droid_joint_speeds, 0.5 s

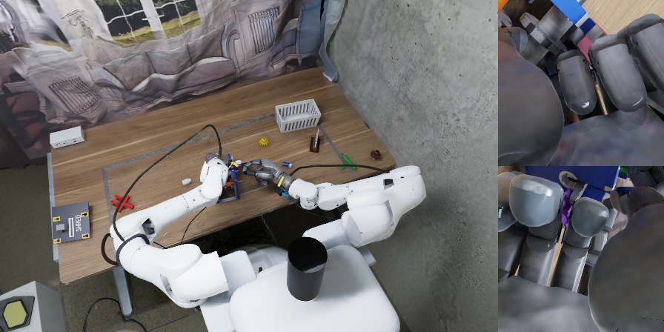R joints -19 -70 -91 -117 50 20 -35, 478 -54 133, 22 96 -16, -80 27 53, 0, tips -40 -162 224, -40 -167 224, -8 -128 156, 13 -124 144, 20 -139 139. L joints 1 40 88 -117 48 51 -47, 521 25 84, -4 17 -99, 100 -7 -6, 21, tips -51 156 223, -50 184 223, -16 144 139, 0 148 130, 17 150 127. Camera -195 170 1238, 52 -19 -83, -34 -94 0

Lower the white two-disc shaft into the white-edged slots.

[0.00, 0.00, 0.00, 0.00, 0.00, 0.00, 0.00, 1.00, 0.000, 0.000, 0.000, 0.000, 0.000, 0.000, 0.000, 0.000, 0.000, 0.000, 0.000, 0.000, 0.000, 0.000, 0.000, -0.02, 0.01, -0.01, -0.03, 0.00, 0.01, -0.04, 0.76, 0.000, 0.000, 0.000, 0.000, 0.000, 0.000, 0.000, 0.000, 0.000, 0.000, 0.000, 0.000, 0.000, 0.000, 0.000]
